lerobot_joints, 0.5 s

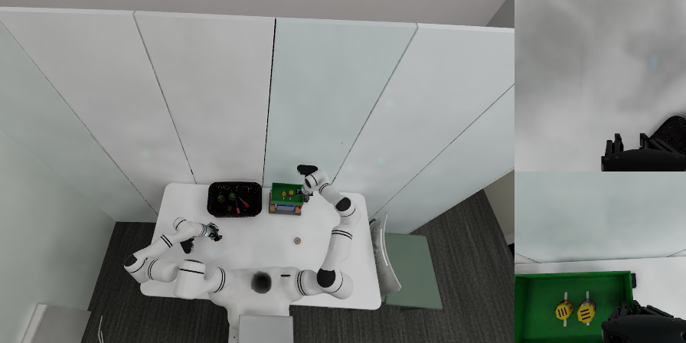R joints 81 77 8 51 -72 52 34, 492 -221 148, 25 -1 -97, -4 -100 0, 3. L joints -11 -72 -63 -113 -64 63 17, 272 217 112, 21 -31 -93, 83 56 1, 27. Camera -141 22 1462, 50 1 -86, 3 -100 1
{"right_j1.pos": 81.1, "right_j2.pos": 77.5, "right_j3.pos": 8.5, "right_j4.pos": 51.0, "right_j5.pos": -71.5, "right_j6.pos": 52.0, "right_j7.pos": 34.3, "right_grip.pos": 5, "left_j1.pos": -10.8, "left_j2.pos": -72.4, "left_j3.pos": -62.6, "left_j4.pos": -113.2, "left_j5.pos": -64.0, "left_j6.pos": 63.4, "left_j7.pos": 17.5, "left_grip.pos": 44}

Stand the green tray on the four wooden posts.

{"right_j1.pos": 80.9, "right_j2.pos": 77.9, "right_j3.pos": 7.7, "right_j4.pos": 51.6, "right_j5.pos": -72.6, "right_j6.pos": 50.8, "right_j7.pos": 35.6, "right_grip.pos": 0, "left_j1.pos": -10.8, "left_j2.pos": -72.4, "left_j3.pos": -62.6, "left_j4.pos": -113.2, "left_j5.pos": -64.0, "left_j6.pos": 63.4, "left_j7.pos": 17.5, "left_grip.pos": 43}
